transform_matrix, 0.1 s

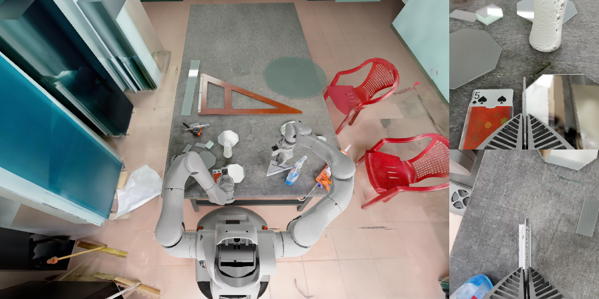R 543 -282 148, -2 8 -100, 94 33 0, 2. L 519 51 35, 67 6 -74, 9 -100 0, 2. Camera -167 25 1407, 54 1 -84, 0 -100 -2
right matrix: -0.329 0.944 -0.025 0.543 0.941 0.330 0.079 -0.282 0.083 0.002 -0.997 0.148; gripper: 0.002
left matrix: 0.741 0.086 0.666 0.519 0.063 -0.996 0.059 0.051 0.668 -0.001 -0.744 0.035; gripper: 0.002

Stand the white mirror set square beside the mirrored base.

right matrix: -0.328 0.944 -0.025 0.543 0.941 0.329 0.078 -0.282 0.082 0.002 -0.997 0.147; gripper: 0.000
left matrix: 0.741 0.087 0.666 0.519 0.062 -0.996 0.060 0.051 0.668 -0.003 -0.744 0.037; gripper: 0.000
